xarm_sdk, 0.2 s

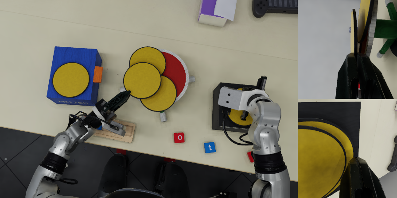R 380 -243 115, 56 3 -83, 83 4 56, 0. L 316 91 111, 73 -68 7, 1 -9 -100, 3. Camera 134 -1 846, 24 4 -97, 16 -99 0
right.set_servo_cartesian([380.3, -242.7, 115.3, 145.8, -0.4, 92.9])
right.set_gripper_position(0)
left.set_servo_cartesian([316.1, 91.1, 111.2, -86.0, -3.3, -132.8])
left.set_gripper_position(35)

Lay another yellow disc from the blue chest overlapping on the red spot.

right.set_servo_cartesian([380.4, -242.6, 115.3, 145.8, -0.4, 93.0])
left.set_servo_cartesian([316.1, 93.2, 104.2, -86.4, -3.3, -132.9])
left.set_gripper_position(0)
